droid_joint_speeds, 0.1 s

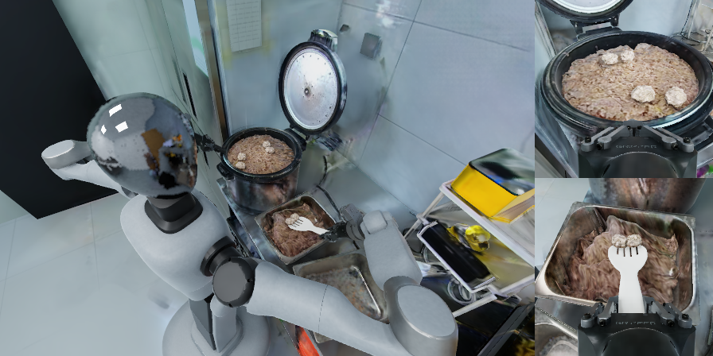R joints -126 -26 69 102 53 -12 -51, 421 -224 150, 4 55 -84, 99 -10 -1, 34. L joints 155 -29 -120 -123 -66 34 40, 386 342 289, 62 -50 -61, -63 -78 -1, 0. Camera -105 -402 1019, 50 47 -73, 68 -73 0

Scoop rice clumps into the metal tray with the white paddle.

[0.31, -0.59, 0.06, -0.07, -0.12, -0.47, -0.36, 1.00, 0.00, 0.00, 0.00, 0.00, 0.00, 0.00, 0.00, 1.00]
